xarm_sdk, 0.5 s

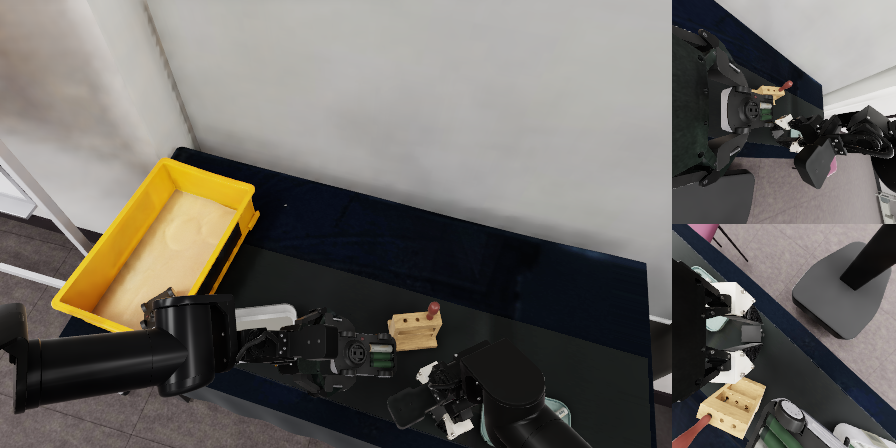R 435 -110 19, 1 1 -100, 74 67 1, 47. L 444 68 190, 37 -63 -68, -93 -30 -21, 76. Camera 179 20 1058, 51 17 -84, 31 -95 0
right.set_servo_cartesian([434.5, -110.1, 19.3, 179.4, -0.1, 132.3])
right.set_gripper_position(479)
left.set_servo_cartesian([444.2, 68.4, 190.0, -162.5, -44.3, -84.2])
left.set_gripper_position(781)

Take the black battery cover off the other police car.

right.set_servo_cartesian([432.9, -109.5, 16.8, 179.5, -0.1, 132.6])
right.set_gripper_position(633)
left.set_servo_cartesian([444.0, 68.1, 190.2, -162.5, -44.3, -84.2])
left.set_gripper_position(367)
